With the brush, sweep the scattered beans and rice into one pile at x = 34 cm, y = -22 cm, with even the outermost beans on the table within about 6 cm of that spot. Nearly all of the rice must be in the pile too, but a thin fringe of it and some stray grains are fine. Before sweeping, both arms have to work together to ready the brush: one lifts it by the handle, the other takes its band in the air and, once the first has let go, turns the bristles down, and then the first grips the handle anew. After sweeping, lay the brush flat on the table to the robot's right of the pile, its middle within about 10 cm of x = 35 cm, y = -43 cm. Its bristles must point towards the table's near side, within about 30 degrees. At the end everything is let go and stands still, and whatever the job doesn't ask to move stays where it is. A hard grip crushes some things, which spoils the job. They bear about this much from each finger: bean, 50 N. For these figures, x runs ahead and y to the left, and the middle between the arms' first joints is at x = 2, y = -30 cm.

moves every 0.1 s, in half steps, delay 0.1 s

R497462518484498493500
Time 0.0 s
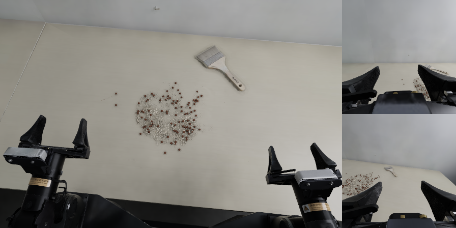C564 R579647298497517599599491505100 L436635311510496599599496490100

R496422538469496488500
R492400568459494484492
R489404588457492482492
R486432607457488482492
R483452615457488484500
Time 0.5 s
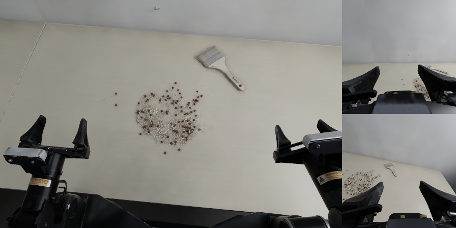C564 R578630311496541591598483512091 L436635311510496599599496490100

R479476623459486488493
R479492625461486490495
R479514627463484490494
R479528627464484492500
R479548623464486492493
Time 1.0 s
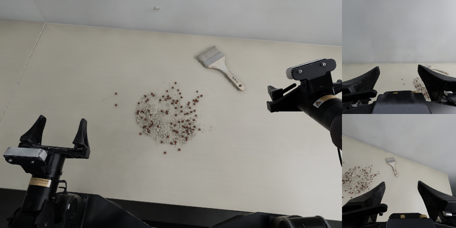C564 R573629337492566575594481527082 L436635311510496599599496490100

R479552619468486494495
R480566611470486494493
R478574607470484496495
R478586599470484498493
R477594593472482498500
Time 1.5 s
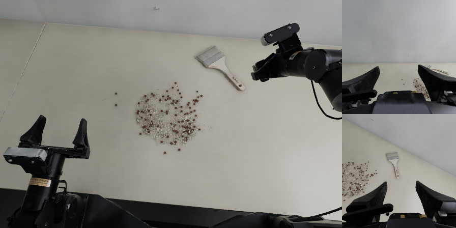C564 R569642361488580558590485540071 L436635311510496599599496490100

R479602583474484499494
R482606577474484499500
R482612567474484501493
R483616559474484501495
R483622549476484503493
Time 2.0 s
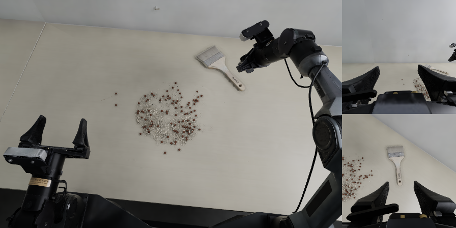C564 R565664377483590541585492552061 L436635311510496599599496490100

R484624543476484503495
R489584525484488503500
R495542510492494502500
R500508502
R502496504
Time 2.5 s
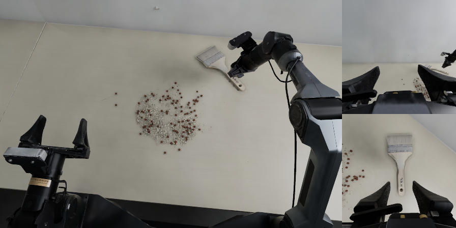C564 R563681382480593530582499558057 L436635311510496599599496490100

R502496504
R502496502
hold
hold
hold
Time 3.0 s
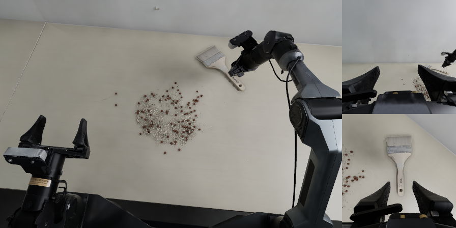C564 R563680383480593531581498558057 L436635311510496599599496490100

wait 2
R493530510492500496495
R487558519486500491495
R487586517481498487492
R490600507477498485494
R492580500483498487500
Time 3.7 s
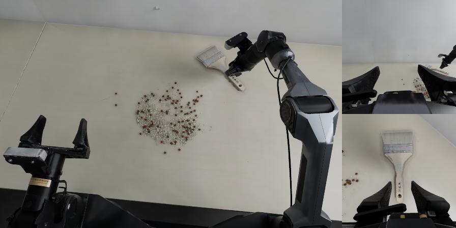C564 R562691386483596523581500559048 L436635311510496599599496490100

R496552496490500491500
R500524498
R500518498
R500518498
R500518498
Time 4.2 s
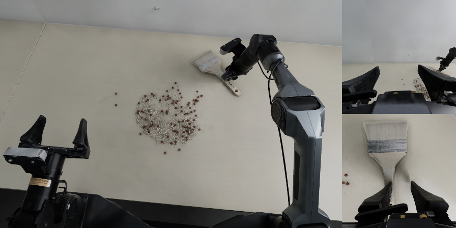C564 R561695386485597520581500559048 L436635311510496599599496490100

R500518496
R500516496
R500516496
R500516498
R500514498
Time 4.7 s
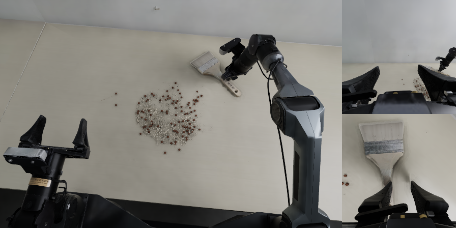C564 R561695386486597520581499559048 L436635311510496599599496490100

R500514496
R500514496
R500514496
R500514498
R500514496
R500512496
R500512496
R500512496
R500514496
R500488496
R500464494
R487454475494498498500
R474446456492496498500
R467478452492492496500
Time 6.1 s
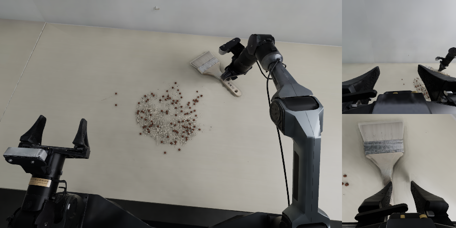C564 R560695384488598518581499559047 L436635311510496599599496490100

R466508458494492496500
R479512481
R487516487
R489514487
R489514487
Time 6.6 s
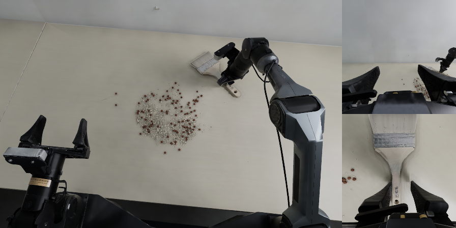C564 R558695380490598517579497561047 L436635311510496599599496490100

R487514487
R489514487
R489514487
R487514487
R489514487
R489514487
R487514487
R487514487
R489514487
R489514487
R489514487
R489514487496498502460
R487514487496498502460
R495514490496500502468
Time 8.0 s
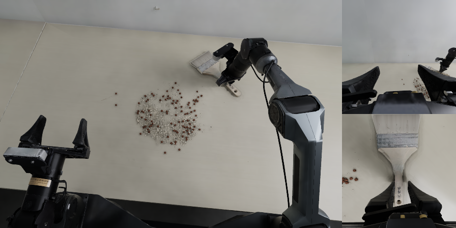C564 R555695380489598517578498563013 L436635311510496599599496490100

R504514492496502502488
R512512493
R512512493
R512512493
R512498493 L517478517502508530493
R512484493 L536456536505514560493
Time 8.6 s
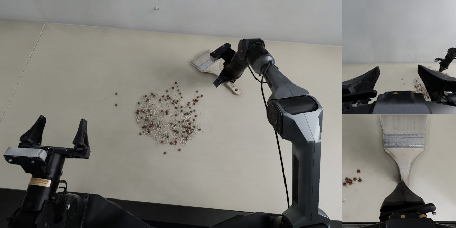C564 R554695380489598517578498563000 L436635312510498599599498490097

R509448480496504506500 L557440551513522583490
R506410468497504510500 L571428558521526589493
R501386444501506514500 L587438561525530588490
R492364431507506518500 L597448562527534586492
R480366421511506519500 L611462560531536584489
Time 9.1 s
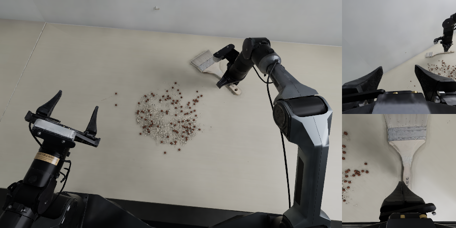C564 R555687370486598513579503561000 L450627323529504596580555474081

R477376417513504519500 L621472559535538582493
R473390408513504519500 L633488554540540578490
R469398402513504521500 L639500550540542572493
R468406398515504521500 L650518537542546568489
R468412396515504521500 L657530527544548567492
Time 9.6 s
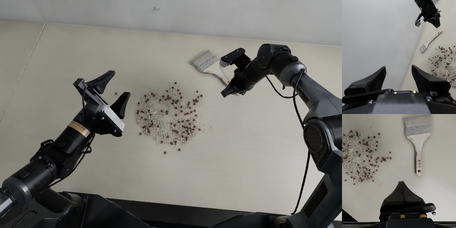C564 R552671350477596517581509558000 L476629334553508584528592473063

R468418394515504519500 L658544511547550561490
R466420392513502519500 L656554501547552555493
R466426390511502515500 L651564484547552547490
R468430390509502513500 L646572474546552543492
R476444427508502508500 L599546478533536526500
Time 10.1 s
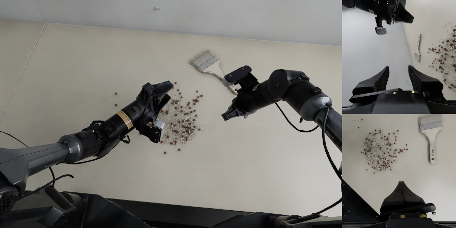C564 R546661327471593521581513558000 L507646334576516563481598498047

R486458465508502506500 L553514487520518509500
R495468488506502506500 L520492495510508499500
R498472494506500504500 L510486499506504496500
R498470496506500504500 L508488500504502496500
R498470496506500504500 L508488500
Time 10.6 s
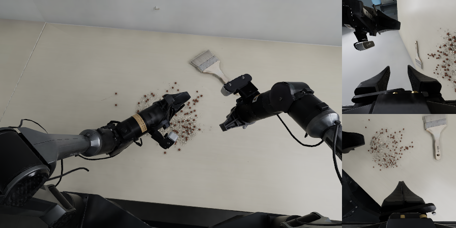C564 R544659323469593522581513557000 L513649332580516558476597507046

R498476496 L508490500
R498484498 L504494500
R498490500
R498492502
R498494504
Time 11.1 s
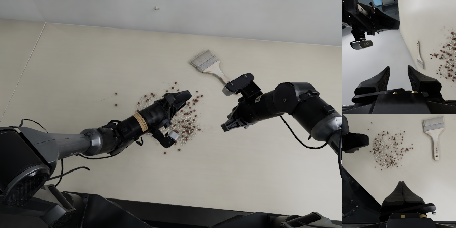C564 R544656322468592523581513558000 L513647333580514558477597509046

R500496504
hold
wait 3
R502504544502500498514
R505508586504498494510
R509520617502498492515
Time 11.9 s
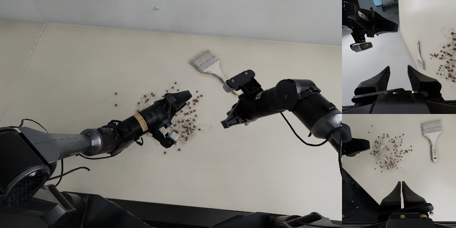C564 R544655328468591525581512558012 L514647333580514558477597509046

R515534623503496490508
R521546619501496488514
R526554616501494486510
R532562612501494486515
R536568608501494488510
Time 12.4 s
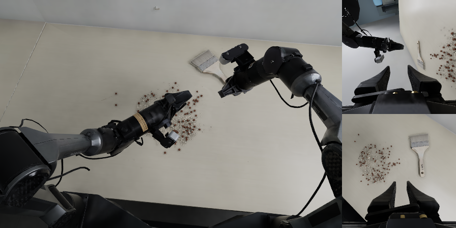C564 R547662354473592527581507559033 L514647333580514558477597509046

R540574602499496488515
R543580599499496488510
R545586593499494488515
R547590587499494488510
R535568554499496490505
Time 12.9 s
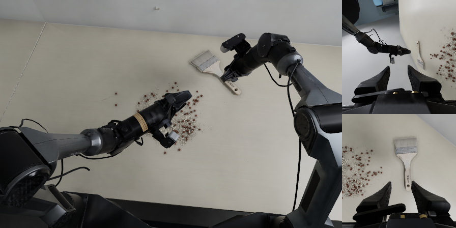C564 R555677376478593528580501561056 L514647333580514558477597509046

R521540523498496492500
R508518502498496496500
R502508500
R502510498
R502510498
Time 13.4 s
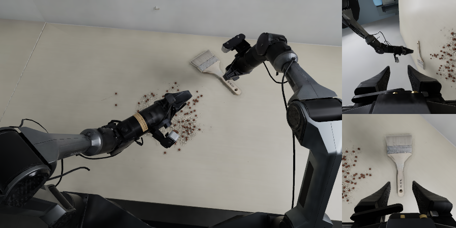C564 R557681379479594527579500561056 L514647333580514558477597509046

R502510498
R502508498
R502504498
hold
hold
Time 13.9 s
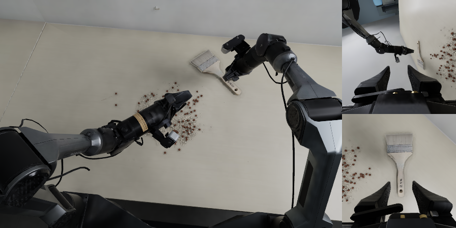C564 R558682378479594526579500562056 L514647333580514558477597509046

R496526506494500494496
R489552513489500489500
R489574511483500487492
R486584505479500485494
R490564499485500489500
R492542498492502496500
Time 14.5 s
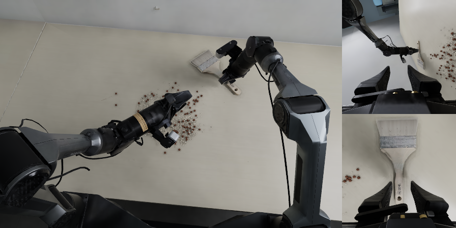C564 R557695380488598516578499563048 L514647333580514558477597509046

R494518500
R494502504
R494500504
R494500504
R496498504
R494498504
R496500504
